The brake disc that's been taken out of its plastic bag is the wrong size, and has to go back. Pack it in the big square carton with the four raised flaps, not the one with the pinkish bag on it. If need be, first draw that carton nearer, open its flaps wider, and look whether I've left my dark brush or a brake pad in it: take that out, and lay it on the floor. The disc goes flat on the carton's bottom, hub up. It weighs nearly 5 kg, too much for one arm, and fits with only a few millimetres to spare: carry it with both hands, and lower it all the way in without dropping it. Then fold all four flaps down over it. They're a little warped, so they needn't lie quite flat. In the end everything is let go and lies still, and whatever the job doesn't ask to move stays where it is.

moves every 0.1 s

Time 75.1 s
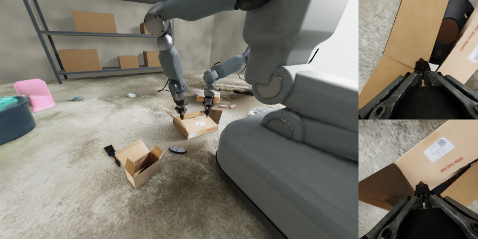C529 R551621477498598479400500508000e632504495 L504624472512598517583500444000e476473415

R498520505 L500502502
R498514503e496511491 L499498502
R498510501e498510492 L499494501
R497504499 L498484501
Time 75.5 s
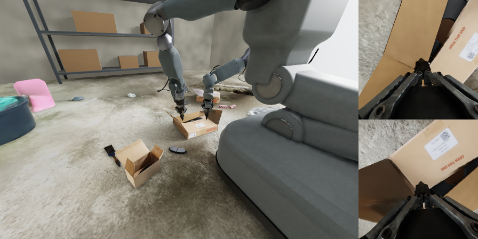C529 R552626478499598480400500508000e631507492 L504623472512598517583500444000e476473415

R497501499 L497476501
R497496499 L498471501
R497492500 L499468500
R497482501 L499472500
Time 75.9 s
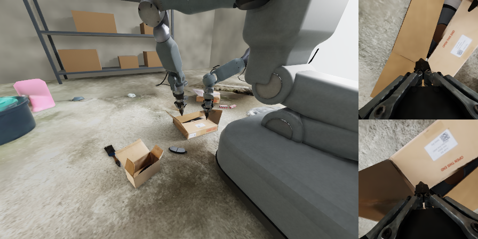C529 R552625478499598479400501508000e631507493 L503611471512598517583500444000e473464410

R497474503 L499476500
R496473502 L501487499
R496477501 L500495501
R496481500 Le503494507
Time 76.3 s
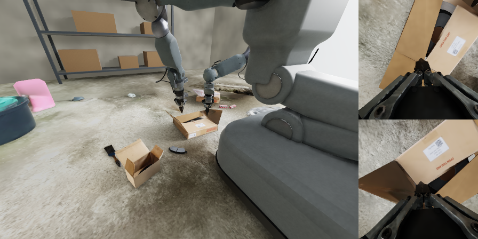C529 R552616479499598479400501508000e634503496 L503607471512598517583500444000e472461408

R496484501 Le503493508
R496489500 L499499503
R497491501 L499499502
R498491500
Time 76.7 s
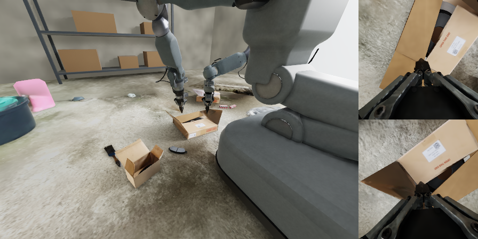C529 R552613480499598479400500508000e635502497 L503607471512598517582500443000e472459410

R497490501
R497489500
R497489501
R497491501 Le503495507
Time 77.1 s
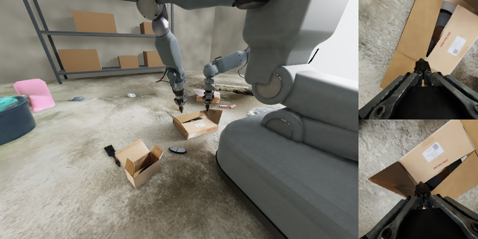C529 R552610480499598479400500508000e635500498 L503607471512598517583500444000e472459410

R497494500 Le503495507
R498497500
R498498500
R498498500
R498498500
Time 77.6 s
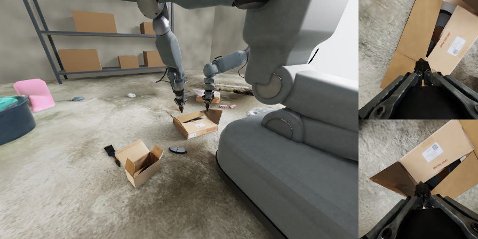C529 R552609480498598479400500508000e636500498 L503607471512598517582500443000e473458411

R498498500
R499499500
hold
hold
R505491500499500500500 L494492499501500500500
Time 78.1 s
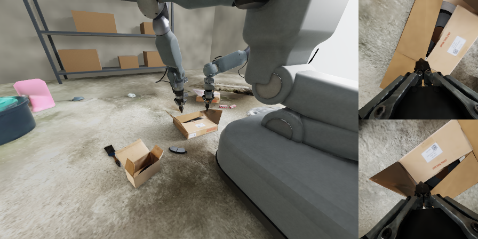C529 R551609480498598479400500508000e636500498 L503607471512598517582500443000e473458411

R511482500497500500500 L488484497502500499500
R523475502495500501500 L476476494504500497500
R530473500494500501500 L468474491505500496500
R535482500493500501500 L463481489505499497500
